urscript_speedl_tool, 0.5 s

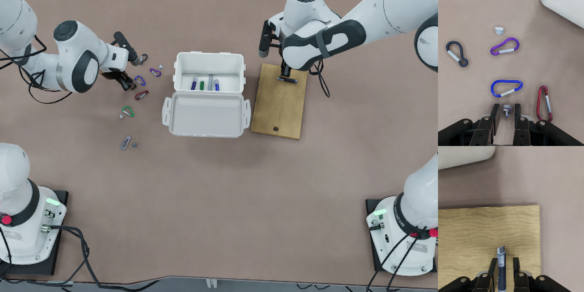R 226 1080 752, 0 100 1, 21 -1 98, 22. L -294 1108 726, 27 95 16, 54 -1 -84, 23. Camera 1123, 1 91 41, 100 -1 0

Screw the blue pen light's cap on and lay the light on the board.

speedl(in_tool([0.094, -0.036, -0.064, 0.00, 0.00, 0.56]), a=5) # right
rq_move(190) # right
speedl(in_tool([0.000, 0.000, 0.000, 0.00, 0.00, 0.00]), a=5) # left
rq_move(189) # left
